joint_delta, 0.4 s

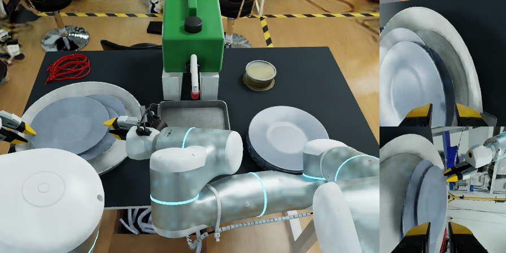R joints -13 48 -84 119 -5 138 -125, 641 247 121, 36 87 -34, 14 31 94, 25. L joints 106 92 48 101 28 46 112, 651 505 70, 20 -51 -84, -33 77 -55, 29. Camera 57 38 845, 63 -2 -78, -2 -100 1

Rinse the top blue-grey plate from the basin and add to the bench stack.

R500500500500500500500499 L491492502500503508498501
